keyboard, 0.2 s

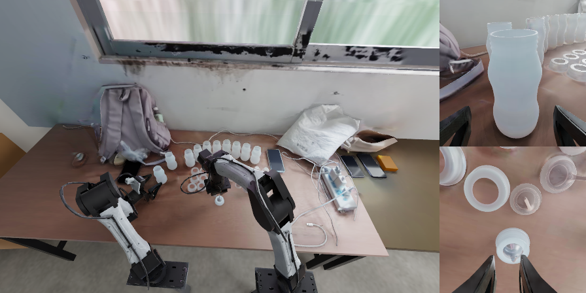R -13 742 393, -1 100 1, 96 0 28, 24. L -323 755 469, 59 8 81, 81 2 -59, 74. Camera 799, 0 74 68, 100 0 0

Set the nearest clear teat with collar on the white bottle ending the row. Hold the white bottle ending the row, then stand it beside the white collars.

R> f6 x1 L> d4 f3 w5 x1
